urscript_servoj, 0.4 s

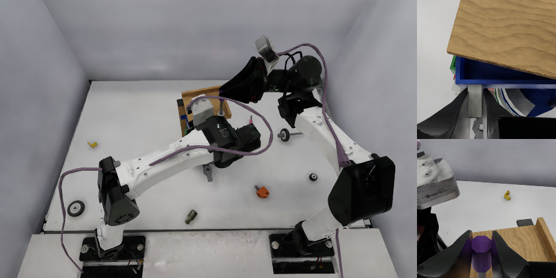R joints 15 92 77 41 -78 23, 325 -45 393, -7 99 9, 100 7 4, 16. L joints -66 114 117 -92 -61 -92, 276 24 249, 80 36 -48, 44 -90 6, 10. Camera -109 9 852, 53 -2 -85, -2 -100 1
servoj([0.2566, 1.6022, 1.3435, 0.7143, -1.3667, 0.4092]) # right
rq_move(212) # right
servoj([-1.1445, 1.9878, 2.0406, -1.6068, -1.0677, -1.6085]) # left
rq_move(228) # left

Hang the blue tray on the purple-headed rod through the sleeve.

servoj([0.2537, 1.6024, 1.2699, 0.8199, -1.3561, 0.4488]) # right
rq_move(255) # right
servoj([-1.1452, 1.9913, 2.0465, -1.6202, -1.0626, -1.6084]) # left
rq_move(255) # left
